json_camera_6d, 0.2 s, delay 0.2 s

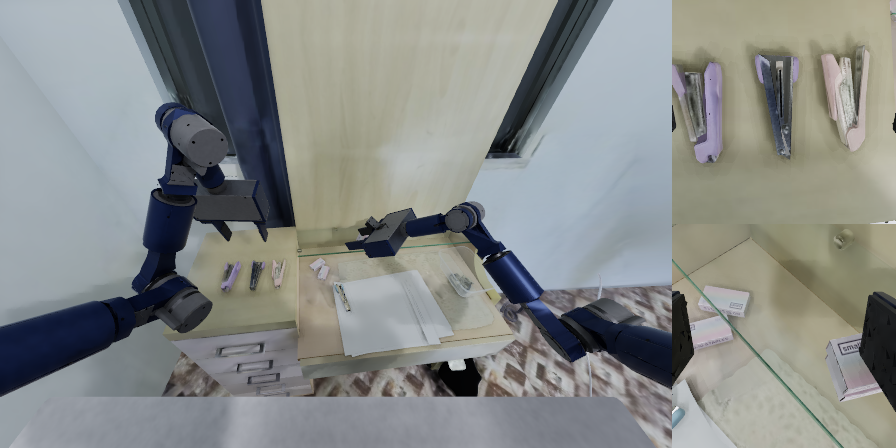R 64 46 706, -63 18 76, 58 -55 61, 66. L -227 27 580, 0 57 82, 100 2 -2, 86. Base. Camera 657, 0 -75 -66
{"right": {"position": [0.064, 0.046, 0.706], "rotation": [-0.521, -0.819, -0.240, 0.579, -0.546, 0.606], "gripper": 0.066}, "left": {"position": [-0.227, 0.027, 0.580], "rotation": [0.023, -0.821, 0.571, 1.000, 0.017, -0.016], "gripper": 0.086}, "base": [0.000, 0.000, 0.000]}

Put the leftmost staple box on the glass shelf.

{"right": {"position": [0.000, 0.115, 0.688], "rotation": [-0.304, -0.918, -0.253, 0.818, -0.388, 0.425], "gripper": 0.066}, "left": {"position": [-0.227, 0.027, 0.580], "rotation": [0.024, -0.821, 0.571, 1.000, 0.019, -0.015], "gripper": 0.086}, "base": [0.000, 0.000, -0.001]}
